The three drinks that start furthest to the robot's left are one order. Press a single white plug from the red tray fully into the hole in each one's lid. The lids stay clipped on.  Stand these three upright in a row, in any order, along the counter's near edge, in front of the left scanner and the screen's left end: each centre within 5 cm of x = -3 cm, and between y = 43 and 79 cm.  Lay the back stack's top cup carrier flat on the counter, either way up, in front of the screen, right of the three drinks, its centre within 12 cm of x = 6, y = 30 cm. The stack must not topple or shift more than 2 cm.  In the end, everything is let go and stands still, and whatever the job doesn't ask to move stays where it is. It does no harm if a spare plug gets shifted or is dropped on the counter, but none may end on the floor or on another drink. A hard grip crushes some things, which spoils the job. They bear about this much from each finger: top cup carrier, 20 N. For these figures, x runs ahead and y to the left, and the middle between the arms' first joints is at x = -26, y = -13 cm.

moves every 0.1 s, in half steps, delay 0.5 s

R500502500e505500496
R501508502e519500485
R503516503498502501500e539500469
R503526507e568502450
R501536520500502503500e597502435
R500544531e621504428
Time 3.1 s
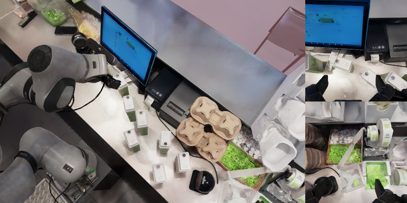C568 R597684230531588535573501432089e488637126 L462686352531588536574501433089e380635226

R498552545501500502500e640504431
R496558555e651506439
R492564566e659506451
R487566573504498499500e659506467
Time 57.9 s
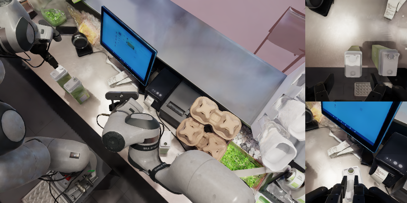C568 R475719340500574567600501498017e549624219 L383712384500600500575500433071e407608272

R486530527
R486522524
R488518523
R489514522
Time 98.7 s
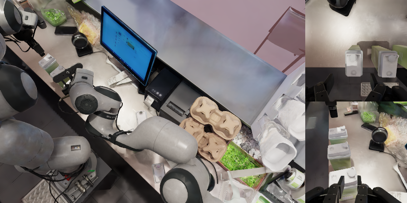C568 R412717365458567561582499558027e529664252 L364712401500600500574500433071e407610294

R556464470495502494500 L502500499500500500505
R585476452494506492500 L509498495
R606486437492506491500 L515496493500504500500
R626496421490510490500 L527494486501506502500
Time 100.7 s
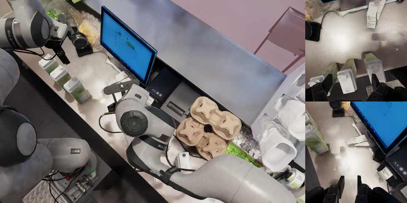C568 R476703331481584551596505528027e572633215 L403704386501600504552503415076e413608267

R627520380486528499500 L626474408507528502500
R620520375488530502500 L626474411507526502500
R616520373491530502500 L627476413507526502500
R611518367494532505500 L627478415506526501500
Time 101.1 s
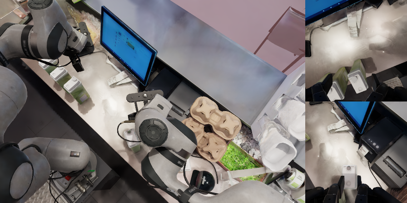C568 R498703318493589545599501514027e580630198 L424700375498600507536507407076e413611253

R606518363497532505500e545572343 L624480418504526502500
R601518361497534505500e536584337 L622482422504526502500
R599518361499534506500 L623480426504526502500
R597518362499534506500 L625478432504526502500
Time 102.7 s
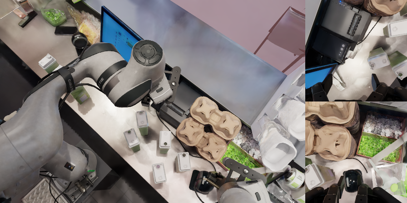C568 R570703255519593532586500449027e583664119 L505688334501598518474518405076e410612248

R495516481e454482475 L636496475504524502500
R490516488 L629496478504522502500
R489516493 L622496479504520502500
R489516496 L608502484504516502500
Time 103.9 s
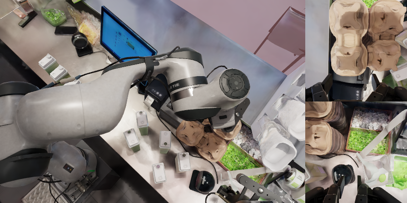C568 R575704245520593531583500445027e569666107 L553690319506598520442519421076e433609277

R501494502 L508502507509498498500
R503496500 L508500507506498498500
R503496500 L508500507506498498500
L506500508506498498500
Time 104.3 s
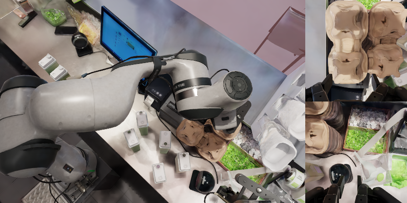C568 R575705245521593530583499444027e566663106 L555694319505598518441518421076e435610281

L505502506
L504502505
L501502504
L498502504
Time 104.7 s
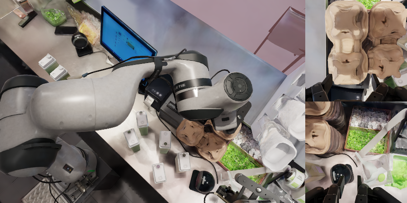C568 R575705245521593530583499445027e565663106 L555694319505598519441518421076e436610281

L498500504
hold
hold
hold
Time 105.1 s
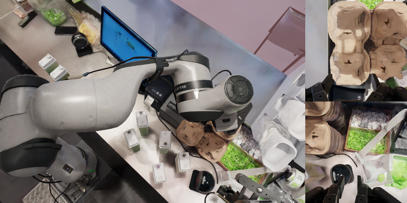C568 R575705245521593531583500445027e565663106 L556694319506598521442520421076e436610281

hold
L500504500
L500506503
L502514506
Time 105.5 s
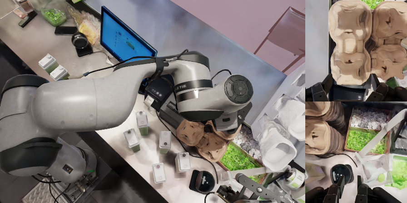C568 R575705245521593530583500445027e565662106 L556694320506598521442521421076e436610281

L503522507
L508530509
L509534511
L509534511
L509534511497500500500
L506526508
L505518506
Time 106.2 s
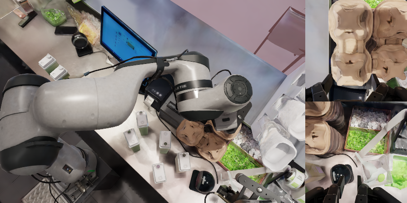C568 R575705245521593530583500445027e565662106 L557695320506597521442521421076e436610282

L503510503
L501504502
hold
hold
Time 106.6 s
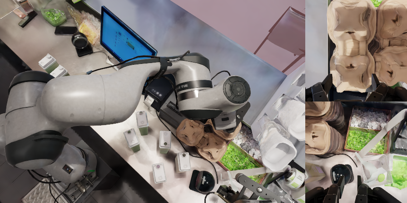C568 R575705245521593530583500445027e565662106 L558700322506598521442520421076e438611285

hold
L500500500502500499483
L500500500500500500483
L498502501500500500486
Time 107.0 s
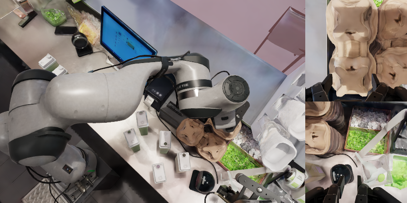C568 R575705245521593530583500445027e565662106 L559702323506598520442520421076e439612286

L498502501500500500495
L498504501
hold
L500508503
L500512503
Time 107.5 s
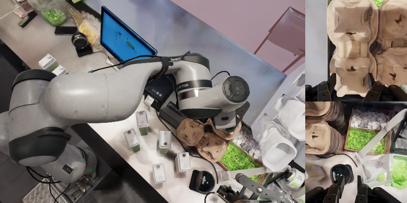C568 R575705245521593530583500445027e565662106 L559702323506598520442520421061e439612286

L500512503
L501514504
L501518504
L501522504
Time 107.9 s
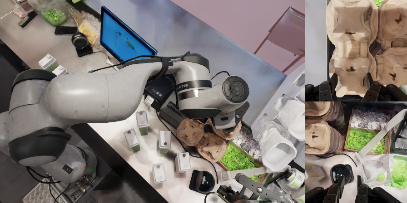C568 R575705245521593530583500445027e565662106 L559702323506598520442520421058e439612286

L502528506
L502532506
L503536507
L500500500500500500500
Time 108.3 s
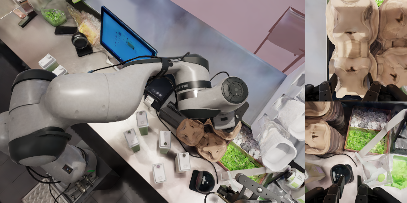C568 R575705245521593530583500445027e565662106 L559703323506598521442521421059e439612286

hold
hold
hold
L500494500
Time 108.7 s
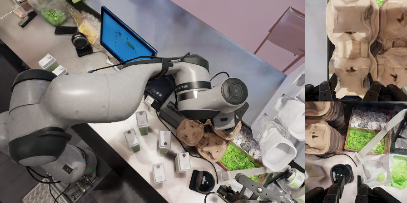C568 R575705245521593530583500445027e565662106 L559703323507597521442521421059e439612286

L499488498
L499474496
L497462493
L496446488
L490436485
L488436482
L486438480
L486450483
L486458483495502504500
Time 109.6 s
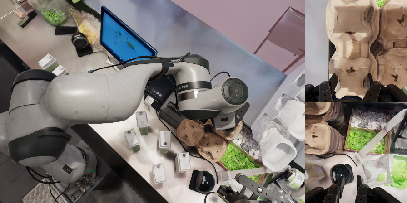C568 R575705245521593530583500445027e565662106 L559702323507597522442522422059e439611285

L487470487495502504500
L487480487495504504500
L488484489494504505500
L488486489494504505500
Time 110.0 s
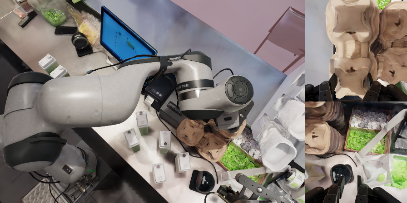C568 R575705245521593530583500445027e565662106 L560695322508597524443524421059e438611283

L488486489494504505500
L490486488495504504500
L492488491
L493492495
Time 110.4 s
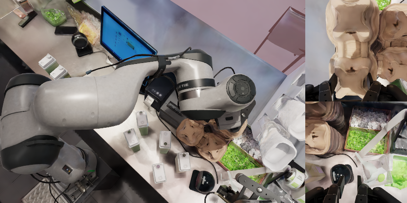C568 R575705245521593530583500445027e565662106 L559692322508597524444524421059e437610282

L496496498
hold
hold
hold
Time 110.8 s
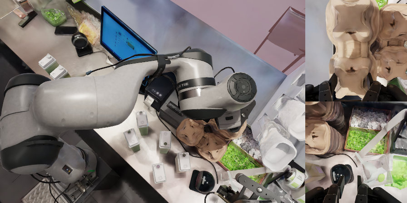C568 R575705245521593530583500445027e565662106 L558691321507597522442522421059e437610282

hold
L497502503
L495502504
L486502509
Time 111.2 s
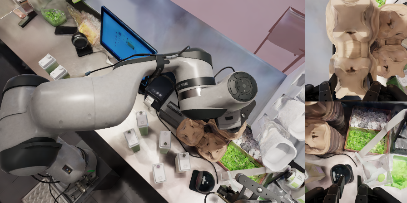C568 R575705245521593530583500445027e565662106 L558690320507597522442522422059e436610281

L474500513498500501500
L456500522
L441500529
L421500539498500501500
L407500544
L389502551500502500500
L376506554500502500500
L363512554
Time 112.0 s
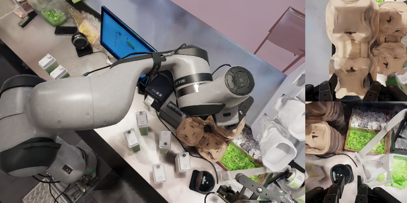C568 R575705245521593530583500445027e565662106 L555690323506598519441519421059e434610279

L357516552502502499500
L352524545502502499500
L349528542500502500500
L348532538500504500500
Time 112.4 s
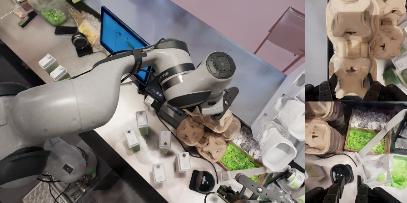C568 R575705245521593530583500445027e565662106 L543689329505599516440516421059e428609274

L347536536
L346538532500504500500
L346538532
L346538532500504500500
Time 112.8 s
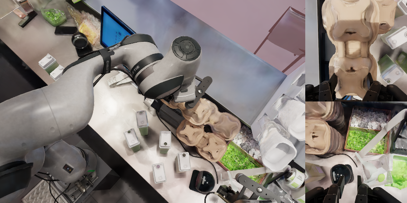C568 R575705245521593530583500445027e565662106 L523690337504599512439512421059e419608265

L346536532500504500500
L346536532500504503500
L344536533500504503500
L340534534501504507500
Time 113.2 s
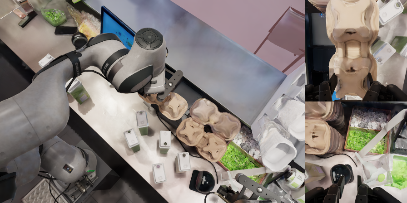C568 R575705245521593530583500445027e565662106 L500693343503600509438509422059e410610256

L337534534499504508500
L341538533500504510500
L344544533500504510500
L361568528500504510500
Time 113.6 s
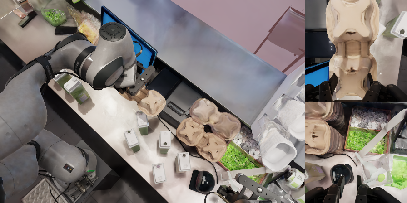C568 R575705245521593530583500445027e565662106 L478698348505600505437507423059e403613250

L376590525500504510500
L411616523502502509500
L438636519505502509500
L464650516505502509500
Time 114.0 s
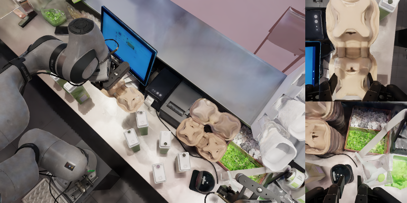C568 R575705245521593530583500445027e565662106 L455702354504600502436504424059e399615246

L479656512505502509500
L486656511503502510500
L486652511502504509500
L489644512502504509500
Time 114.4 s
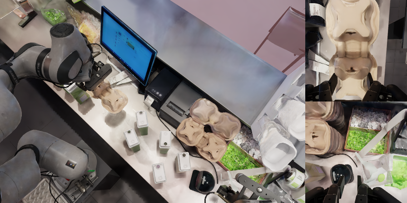C568 R575705245521593530583500445027e565662106 L439714356504600500435502424059e399614247

L489638512502504509500
L493626511503504507500
L496616508502504506500
L499602508502504506500
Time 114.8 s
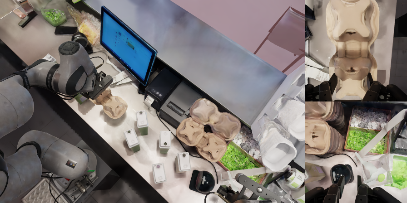C568 R575705245521593530583500445027e565662106 L437736356503600500435503424059e402611257

L501590507501504504500
L502572506
L503558507
L505542509
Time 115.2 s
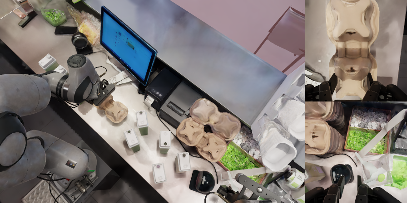C568 R575705245521593530583500445027e565662106 L435756357502600501436502423059e410608276

L506532511
L508524509
L506520508
L506514508
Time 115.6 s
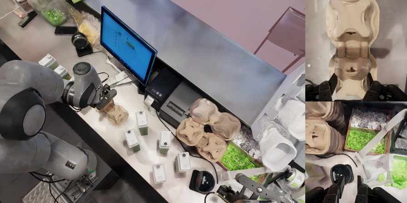C568 R575705245521593530583500445027e565662106 L435767357501600501435501424059e416608289

L506512508
L508508507
L508508507
L508508507
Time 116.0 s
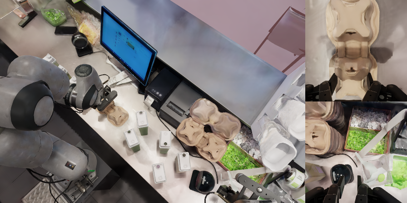C568 R575705245521593530583500445027e565662106 L434770357500600501435501424059e419609294

L508508507
L507508505501502502516
L504506502501502502516
L501504502500502500514
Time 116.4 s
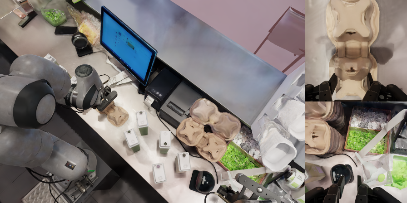C568 R575705245521593531583500445027e565662106 L434770357500600500435501424059e419610295

L500500500500500500505
hold
hold
hold
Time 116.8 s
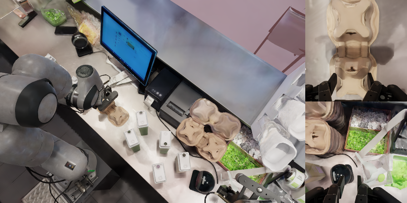C568 R575705245521593531583500445027e565662106 L435771358500600501434501424065e420610296

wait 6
L500496500
L500492500
L500480500
L500468497
L499446496
L496428495
L493402495
L493384495
